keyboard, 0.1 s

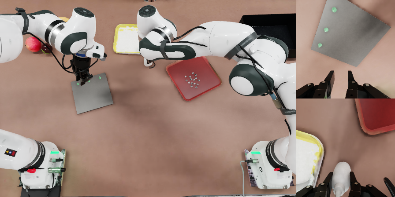R -13 995 605, 1 100 -2, 25 -2 -97, 35. L -334 892 426, -30 91 -30, 72 0 -70, 29. Camera 1045, -1 94 35, 100 1 0

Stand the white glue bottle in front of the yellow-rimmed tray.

R> f1 x35
